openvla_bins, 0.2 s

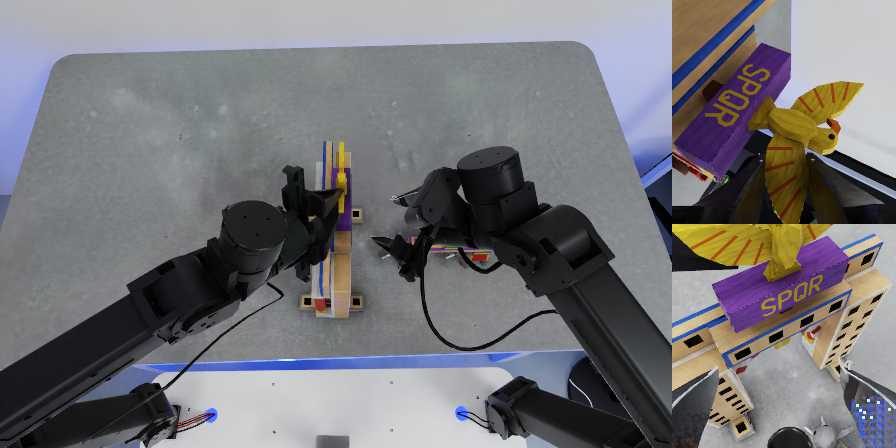R 78 -4 620, -67 -5 74, 49 -77 40, 70. L 0 -30 591, 61 -48 63, -1 -80 -60, 25. Camera 847, 0 -41 -91

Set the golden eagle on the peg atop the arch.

128 128 128 128 128 128 202 128 129 130 128 128 128 0
